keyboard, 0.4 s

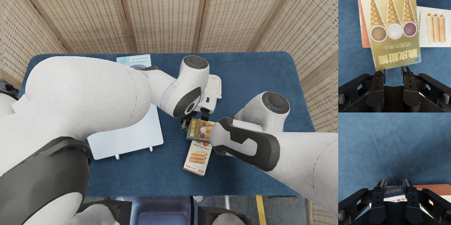R 237 746 198, -8 100 -1, -37 -4 -93, 34. L 70 744 253, -1 98 -22, -33 -21 -92, 28. Camera 826, 0 92 38, 100 0 0

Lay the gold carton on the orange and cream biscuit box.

L> x1
